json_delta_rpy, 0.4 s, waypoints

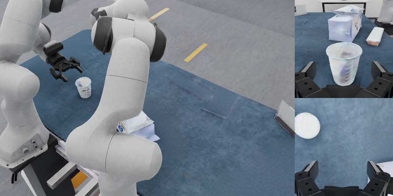R 514 150 126, -15 -32 -94, -34 -87 35, 75. L 335 352 87, -3 -97 -26, -100 3 0, 85. Camera -296 -593 963, 57 45 -69, 62 -79 0

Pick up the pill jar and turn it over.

{"right": {"position": {"x": 66.9, "y": 18.5, "z": -23.8}, "rotation": {"roll": 18.8, "pitch": -8.4, "yaw": -2.3}}, "left": {"position": {"x": 0.0, "y": -0.1, "z": 0.0}}}
